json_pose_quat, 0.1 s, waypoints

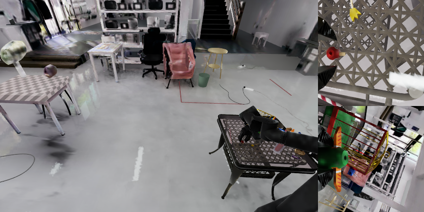R 348 -96 129, 98 17 4, 14 -88 46, 35. L 469 222 26, 1 0 -100, 24 97 0, 45. Camera -163 1197 1055, 77 -23 -59, -29 -96 0
{"right": {"position": [0.348, -0.096, 0.129], "rotation": [0.107, 0.657, 0.221, 0.713], "gripper": 0.035}, "left": {"position": [0.469, 0.222, 0.026], "rotation": [0.003, 0.118, 0.993, 0.002], "gripper": 0.045}}

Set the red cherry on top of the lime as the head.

{"right": {"rotation": [0.106, 0.657, 0.221, 0.713], "gripper": 0.000}, "left": {"position": [0.466, 0.223, 0.017], "rotation": [0.000, 0.119, 0.993, 0.002]}}
